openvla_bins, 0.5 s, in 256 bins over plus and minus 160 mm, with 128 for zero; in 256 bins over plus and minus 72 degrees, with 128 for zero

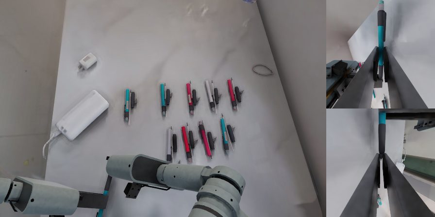R -122 148 520, -71 13 70, -69 -36 -63, 4. L -149 220 492, 68 37 63, -71 13 69, 9. Camera 580, 2 -35 -94

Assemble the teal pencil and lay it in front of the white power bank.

129 128 128 128 128 128 0 128 128 128 128 128 128 0
